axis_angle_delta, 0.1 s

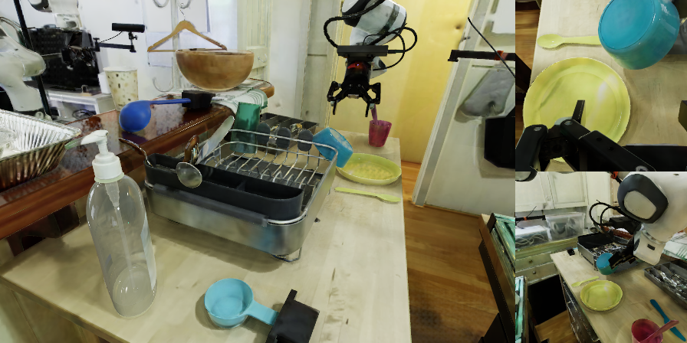R 491 -280 155, -6 65 -76, 100 3 -6, 84. Camera 392 585 378, 37 -81 -45, -91 -42 2

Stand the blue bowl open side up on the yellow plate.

position: 0.8 1.2 -0.8; rotation: 0.51 0.65 -0.56 15.1
